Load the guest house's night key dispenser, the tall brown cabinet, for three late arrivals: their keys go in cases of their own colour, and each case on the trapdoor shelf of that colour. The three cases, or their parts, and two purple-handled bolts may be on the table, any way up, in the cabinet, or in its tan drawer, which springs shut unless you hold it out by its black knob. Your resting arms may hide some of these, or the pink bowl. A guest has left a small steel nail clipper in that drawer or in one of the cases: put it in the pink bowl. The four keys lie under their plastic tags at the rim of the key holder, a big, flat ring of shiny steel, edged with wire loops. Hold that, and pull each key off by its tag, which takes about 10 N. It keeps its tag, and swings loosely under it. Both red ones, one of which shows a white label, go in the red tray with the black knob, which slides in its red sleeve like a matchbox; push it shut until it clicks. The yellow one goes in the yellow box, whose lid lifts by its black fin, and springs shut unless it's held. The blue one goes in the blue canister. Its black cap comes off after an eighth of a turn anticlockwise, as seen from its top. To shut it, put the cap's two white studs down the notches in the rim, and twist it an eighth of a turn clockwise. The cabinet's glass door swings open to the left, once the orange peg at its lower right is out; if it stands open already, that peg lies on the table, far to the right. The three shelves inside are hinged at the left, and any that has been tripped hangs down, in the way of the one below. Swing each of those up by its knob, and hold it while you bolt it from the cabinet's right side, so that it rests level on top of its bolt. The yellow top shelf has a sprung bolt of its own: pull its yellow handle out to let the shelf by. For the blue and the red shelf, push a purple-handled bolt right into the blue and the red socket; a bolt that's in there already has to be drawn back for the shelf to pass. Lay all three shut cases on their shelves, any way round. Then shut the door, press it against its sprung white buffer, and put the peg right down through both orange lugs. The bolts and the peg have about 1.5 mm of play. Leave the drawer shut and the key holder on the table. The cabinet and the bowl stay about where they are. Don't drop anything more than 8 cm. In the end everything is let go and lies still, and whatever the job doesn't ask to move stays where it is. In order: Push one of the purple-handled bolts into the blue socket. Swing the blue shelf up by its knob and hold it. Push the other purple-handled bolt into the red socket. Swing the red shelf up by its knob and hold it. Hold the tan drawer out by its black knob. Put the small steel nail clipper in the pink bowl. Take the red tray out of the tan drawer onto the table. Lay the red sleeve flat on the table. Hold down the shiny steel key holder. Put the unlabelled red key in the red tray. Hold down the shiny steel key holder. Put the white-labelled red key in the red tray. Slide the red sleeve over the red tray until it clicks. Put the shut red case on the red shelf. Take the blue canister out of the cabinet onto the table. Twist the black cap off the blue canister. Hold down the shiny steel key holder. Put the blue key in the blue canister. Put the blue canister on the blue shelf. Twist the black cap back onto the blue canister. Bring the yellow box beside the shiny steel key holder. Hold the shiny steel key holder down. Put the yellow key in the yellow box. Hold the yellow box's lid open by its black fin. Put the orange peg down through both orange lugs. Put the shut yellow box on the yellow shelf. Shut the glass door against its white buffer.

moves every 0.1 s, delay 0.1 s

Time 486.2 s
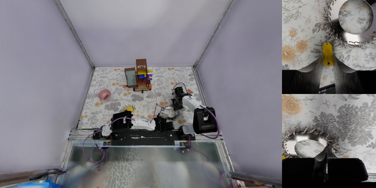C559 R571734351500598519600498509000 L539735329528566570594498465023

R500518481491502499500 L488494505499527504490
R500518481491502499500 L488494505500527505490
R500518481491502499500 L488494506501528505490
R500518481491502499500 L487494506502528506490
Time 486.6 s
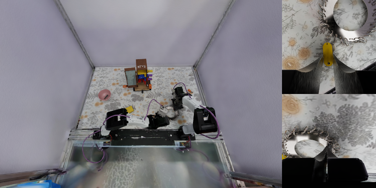C559 R571734351500598519600498509000 L537735330544567560583495445023

R500518481491502499500 L486495506503528506490
R500517481491502499500 L486495506503528506490
R504516484491502499500 L481495501503521506490
R508515488492502499500 L476495495502514505490
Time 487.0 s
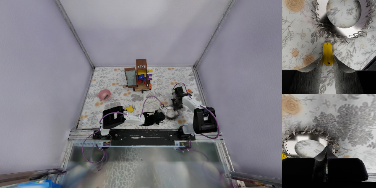C559 R571734351500598519600498508000 L536735333557567548568495426023

R511514489492502499500 L471496490502508505490
R513514490492501498500 L469496485501505505490
R517515491493500496500 L467497482500504507490
R521515492493499494500 L466499481499504507490
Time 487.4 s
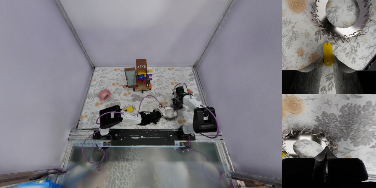C559 R570734350494598517600504507000 L533734333561564547563496423023

R521515493494499492500 L470500484499504508490
R524515494494499490500 L469504482499504509490
R527515495495499488500 L466509481498504511490
R529515496495500487500 L464510480498504512490
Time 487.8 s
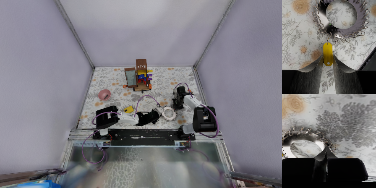C559 R570734350489598515599510507000 L531731333564561547563494423023

R530515496496500486500 L465512480498504513490
R530516496496500485500 L467512480498504513490
R500500500500500500500 L500500500500500500490
L500500500500500500490
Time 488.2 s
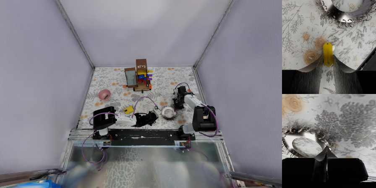C559 R570734350488598514599511507000 L523735330559567546563498422023

R500499500
L501500498
L500500498
R501489500 L488494503501501497490
R501479500 L475489509502501493490
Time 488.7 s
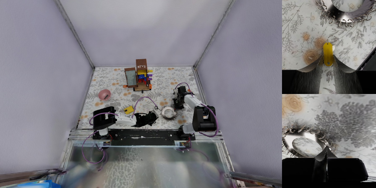C559 R570734350488598514599511507000 L523735330559566546563498422022

R501469500501500499500 L462485514502502490490
R501468502 L467483512502502491490
R501463502 L474478510503504489490
R501462499 L479473508504506486490
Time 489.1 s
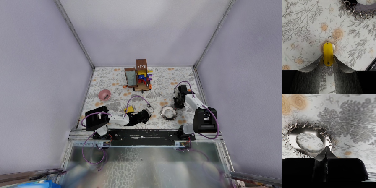C559 R570728350488598514599511507000 L511735335560563548565496424022

R501459498 L475468510505506483490
R501467498 L485467508504506484490
R490478497500495500532 L489464508505507482490
R480489496500489500532 L487465508506508482490
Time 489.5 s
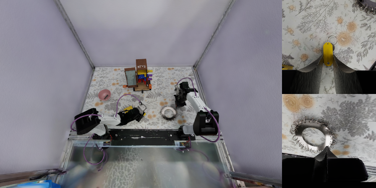C559 R570720351488598516599511507002 L500732339565558550565492424022

R471492498501485500526 L476467509506507482490
R475492501502487500500 L484470506506507484490
R475492502502487500500 L486470504506509486490
R475493504502487501500 L484473503505510488490
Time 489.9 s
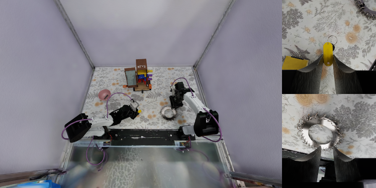C559 R563720349487598513597511520031 L490727343571548552564486425022

R470493505503485501500 L472475505505510489490
R475493506503488501500 L481479500504509492490
R474493507504488501500 L481482496504512497490
R473492508504487502500 L479485494503513501490
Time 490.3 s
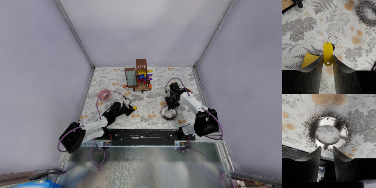C559 R556720348485598511594510533031 L481720348575539554563483424022

R468492508504485502500 L469483499503513504490
R472493508504487502500 L477481499504511503490
R472493508504487502500 L480483497503514503490
R471493508504487502500 L479487496502515504490
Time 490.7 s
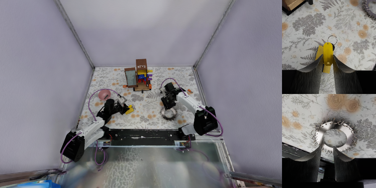C559 R549720348483598510589510545031 L469719350574542553563486423022

R465492508504484502500 L469490500502514505490
R471492507504487502500 L479489499503513503490
R471492507504487503500 L482491498503515502490
R470492506504487503500 L481492500503515502490
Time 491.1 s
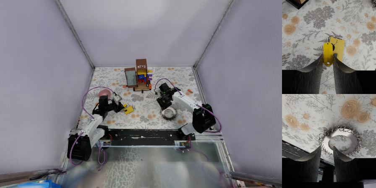C559 R542720348482598509582510557031 L458719353573547550561489422022

R465493507504484503500 L472491507504514503490
R469493506504486503500 L481488506505512501490
R470493506504487503500 L484490506506514501490
R469492506504486503500 L483492507506514500490
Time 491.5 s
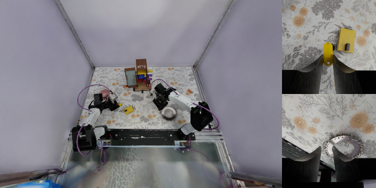C559 R535720348480598508573510567031 L447721356572552546559490420022

R464492506504484503500 L474494514506512501490
R469493505503486503500 L481491512506510500490
R470493504503486503500 L484491511507511500490
R469493504503486503500 L483491512507511500490
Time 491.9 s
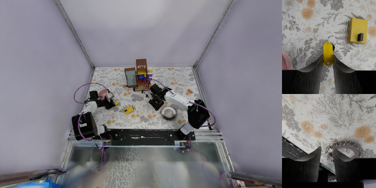C559 R527720348478597507564509577031 L437724361571556543556493417022

R463492504504483503500 L474493517506510500490
R468493503503486503500 L481491514505508499490
R464493502503483503500 L495488507505508497490
R459493501503480503500 L507485500505507496490
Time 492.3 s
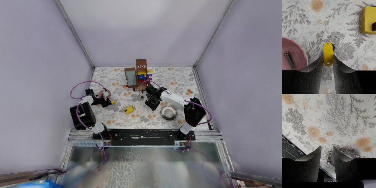C559 R520720348477597505552508585031 L428726366570558541552497415022

R450493501503475503500 L510485499504505495490
R446494498503473502500 L509485500503503495490
R448495497503472502500 L509485501503503494490
R450494497503472502500 L509485501503502494490
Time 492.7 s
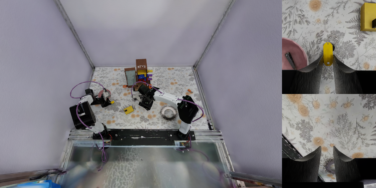C559 R506720349474597503532506595031 L428726365571559539549499413022

R451494496502472502500 L509485502503502494490
R451494496502472501500 L509484502503502494490
R451495495502472501500 L509484501503502494490
R452496493502471500500 L509485501502502494490
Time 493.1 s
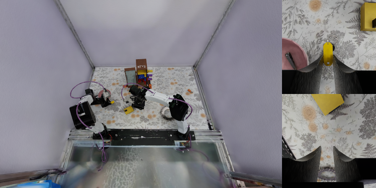C559 R490720350472596499506502600031 L427726365571559539549499413022

R453496492502471500500 L509485501503502494490
R456495492501471500500 L509485502503502494490
R470496491500478500500 L509485502503502494490
R476497490500481499500 L509485501503502494490
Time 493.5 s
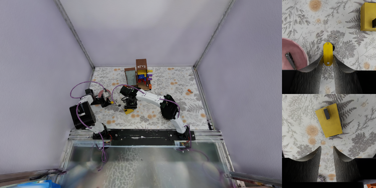C559 R474721350471596496480498598031 L427726365571559539549499413022

R480497490499483499500 L509485501502502494490
R476496491500483500500 L509485501502502494490
R480497490499486500500 L509485501502502494490
R487502488498489498500 L509485501503502494490
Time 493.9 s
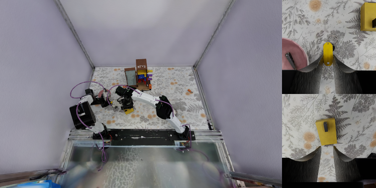C559 R467721351472596493465496594031 L427726365571559539549499413022

R491504488498492498500 L510485501503502494490
R492505489498494499500 L509486501503502494490
R493505489498495499500 L509486501503502495490
R491504490498495500500 L509487500503502495490
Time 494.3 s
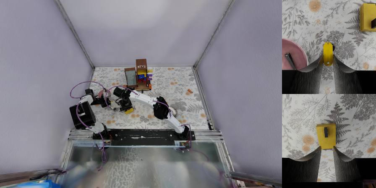C559 R465723350474596491459497591031 L428726365571558539549498413022

R490503491499495500500 L509487500503502495490
R490504491499495501500 L509487500503502495490
R492501490499496500500 L509487500503502495490
R493499491498497501500 L509487500503502495490
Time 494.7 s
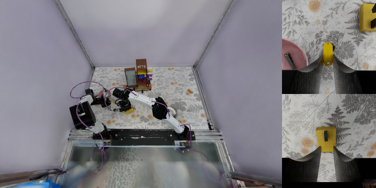C559 R463725349474596491457497590031 L428726365572558539549498413022

R494498492 L509487501503502495490
R495498492 L508488501503502496490
R495497492 L505490502503501497490
R495497493 L504492502503501498490
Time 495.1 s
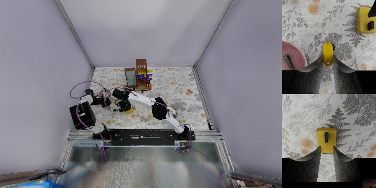C559 R463725349474596490456497590031 L429725365574556538548497412022

R495497493 L503493502503501499490
R495497493 L503493502
R495497493 L503493502
R495497493 L503494502
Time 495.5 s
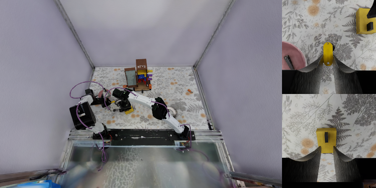C559 R463725349474596490456497590031 L429724365574555539548497412022

R496498493 L503494502
R497498493 L503495502
R498499493 L503495502
R498499493 L503495502
R498499493 L503495501
R498499493 L503495501
R498499493 L502495501
R498499494 L502496501
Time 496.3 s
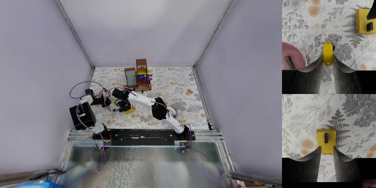C559 R462725348474596490455497589031 L430724365574555539548498412022

R499499496 L502496501
R499498498 L502496501
L502496501
L502496501
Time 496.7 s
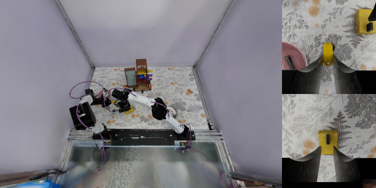C559 R462725347474596489455498589031 L430724365574555539548498412022

L502496502
L502496501
L501496501
L501497501
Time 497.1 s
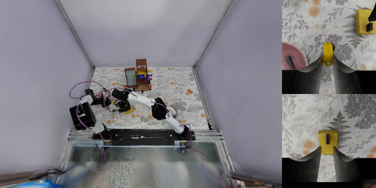C559 R461725347474596489455498589031 L430723365574555539548498412022

L501497501
L501497501
R497506499 L501497501
R494512499 L501497501
R492518498500499499500 L501497501
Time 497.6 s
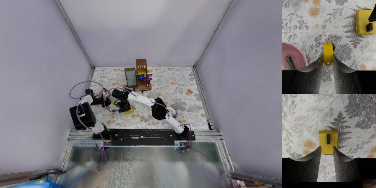C559 R462725347474596488454499589031 L430723365574555539548498412022

R489521498 L501497501
R490514500 L501497501
R492506502 L501497501
R494498504502501503468 L501498502
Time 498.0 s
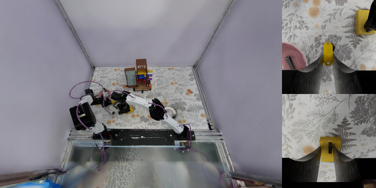C559 R460731345477596487453501588031 L430723365574554539548498412022

R495499504502501503468
R496499504501501502481
R498500503501501502493
R498500503501501501493
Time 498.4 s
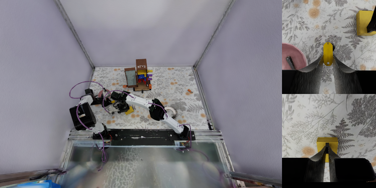C559 R459731346476596487453500588008 L430723365574554539548499412022

R498500503501501501493
R498500503
R498500503
R502496504497503507493
R506493506494505513493
R507489506491506519493
R505485506488507523493
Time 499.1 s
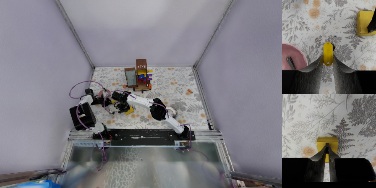C559 R460730345471595486453499588008 L430723365574554539547499412022

R501483508488507525493
R499483507488507526493
R500484507488507526493
R501484507489507526493
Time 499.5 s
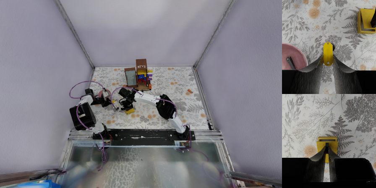C559 R462726346451584478458499591008 L430723365574554539547499412022

R503485507489507526493
R504485506490507526493
R504487505491506523493 L511504491498502501490
R503489504492505520493 L523508482497503503490
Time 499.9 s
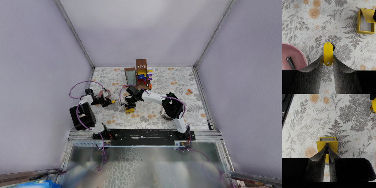C559 R464722348431567474464499593008 L430723365574554539547498412022

R503491503493504518493 L533511473497505504490
R502493502495503514493 L527514473497503505490
R504493502495503515493 L524516475496501507490
R506493502495503516493 L523518478495501508490
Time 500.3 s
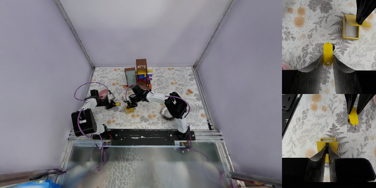C559 R465719349420554473467499595008 L441722358577554533540498408022

R509493502494503516493 L525520477495501509490
R510493502494503516493 L525519478496501509490
R509495502495502514493 L519518483496498510490
R508496502496502512493 L514516487497497509490
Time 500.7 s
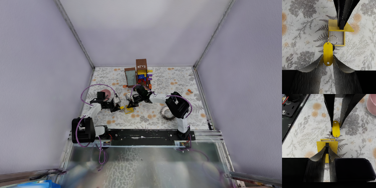C559 R466718350413539472469499595008 L452724350577559525533497406022

R508497501496502510493 L509515491498496509490
R507498501497502508493 L505515494498495508490
R506498501497502506493 L500515497499495507490
R508497502496501510493 L496514501500494506490
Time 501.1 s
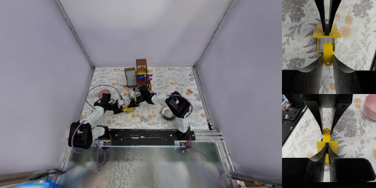C559 R467717351409530471470499595008 L458725346575563521530495405022

R510496503495501513493 L492513503501495505490
R512496503495501516493 L491512504501495505490
R512495504495501516493 L492510504502496505490
R512495504495501517493 L492509505502496505490
